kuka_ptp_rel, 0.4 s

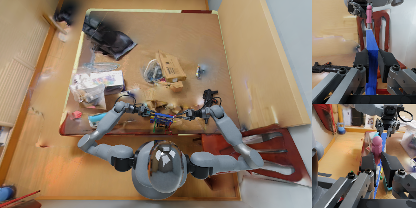R joints -37 15 -5 110 59 4 -70, 314 -99 469, -14 96 -24, 99 15 4, 14. L joints 43 -31 6 -104 -58 -9 67, 331 53 427, -12 -99 0, -99 12 -2, 16. Camera 68 44 1454, 32 2 -95, 8 -100 1

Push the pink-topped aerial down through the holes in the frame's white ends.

R: PTP_REL {A1 -0.52, A2 0.47, A3 -0.45, A4 -0.49, A5 -0.77, A6 0.81, A7 0.11}
R: GRIP(0.0)
L: GRIP(0.0)
